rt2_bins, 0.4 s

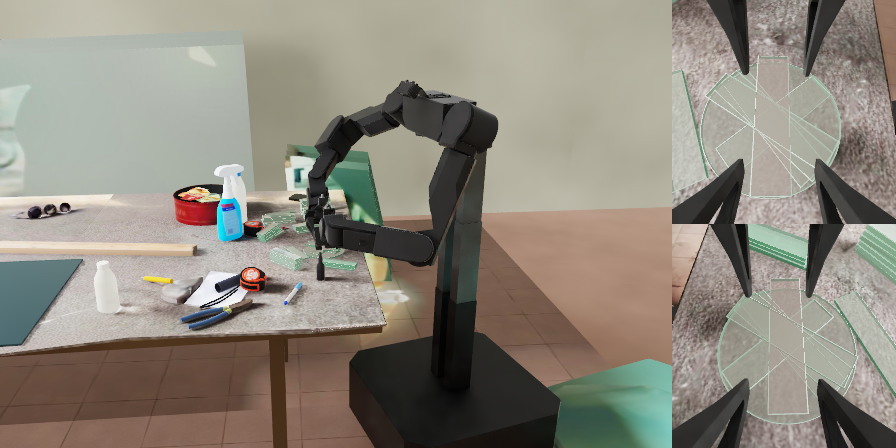R 309 -200 36, 11 69 -72, 99 -17 -1, 53. L 320 -104 37, -13 -69 -72, -99 16 2, 53. Camera 927 1698 809, -31 -89 -34, -94 33 0

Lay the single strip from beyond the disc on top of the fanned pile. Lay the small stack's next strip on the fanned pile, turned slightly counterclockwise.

0 133 122 151 118 132 136 116 127 141 154 128 128 149 117
